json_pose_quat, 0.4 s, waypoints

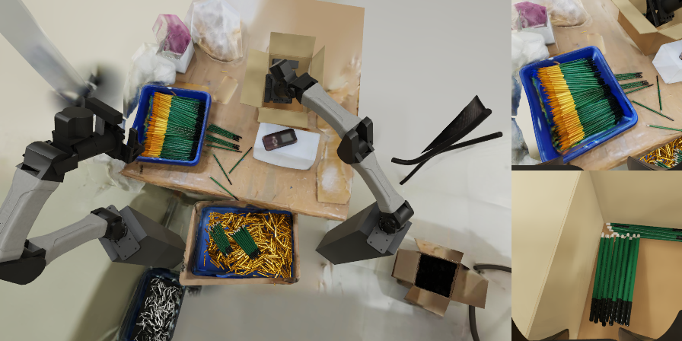R 495 -85 69, 59 24 -77, 8 -97 -24, 56. L 212 354 265, 63 -40 -66, -54 -84 0, 73. Camera -164 3 1000, 36 -1 -93, -2 -100 1
{"right": {"position": [0.495, -0.085, 0.069], "rotation": [0.125, -0.941, 0.000, -0.313], "gripper": 0.056}, "left": {"position": [0.212, 0.354, 0.265], "rotation": [0.114, 0.875, -0.256, 0.394], "gripper": 0.073}}

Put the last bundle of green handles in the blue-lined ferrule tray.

{"right": {"position": [0.510, -0.096, 0.040], "rotation": [0.056, -0.932, 0.029, -0.358], "gripper": 0.057}, "left": {"gripper": 0.074}}
